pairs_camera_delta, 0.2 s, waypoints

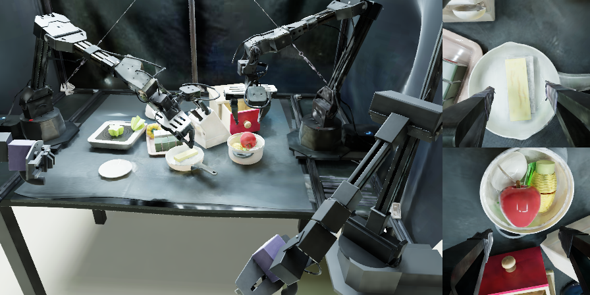R 82 -83 1063, -1 85 52, -99 6 -12, 59. L -107 -19 1040, 38 58 72, 63 41 -66, 47. Camera 598, 0 -86 -51

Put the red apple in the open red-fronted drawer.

R: position x=+2 y=+20 z=+12 rotation rx=+0.0 ry=-0.8 rz=-0.5 | L: position x=-2 y=+13 z=+7 rotation rx=+0.0 ry=-1.5 rz=-0.3 grip=-1
